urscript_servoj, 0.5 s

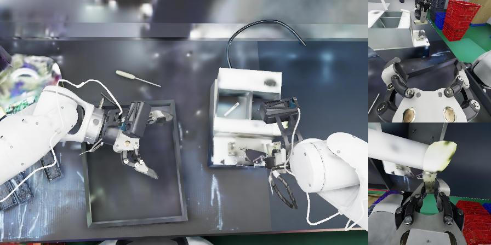R joints -117 41 114 -119 41 33 46, 368 -275 133, 16 2 -99, 14 -99 0, 22. L joints 10 -64 15 -64 48 -55 39, 399 -36 117, -28 -94 -19, -96 27 7, 120. Camera 285 3 958, 20 -9 -98, -4 -100 9
servoj([-2.0431, 0.7070, 1.9830, -2.0842, 0.7152, 0.5701, 0.7998]) # right
rq_move(209) # right
servoj([0.1678, -1.1169, 0.2565, -1.1148, 0.8384, -0.9665, 0.6851]) # left
rq_move(0) # left

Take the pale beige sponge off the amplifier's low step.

servoj([-2.1903, 0.6415, 1.8569, -1.7945, 0.5634, 0.2872, 0.7720]) # right
rq_move(222) # right
